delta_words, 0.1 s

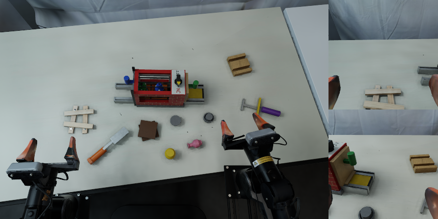R 252 692 205, -22 31 93, 97 8 21, 99. L -301 669 132, -2 21 98, 100 -4 3, 100. Camera 869, 2 94 33, 100 -2 0

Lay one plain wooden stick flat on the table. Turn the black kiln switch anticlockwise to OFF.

R left 2 up 1 away 2 tipnear 2 close 40 L away 2 tipnear 2 tipleft 1 close 40
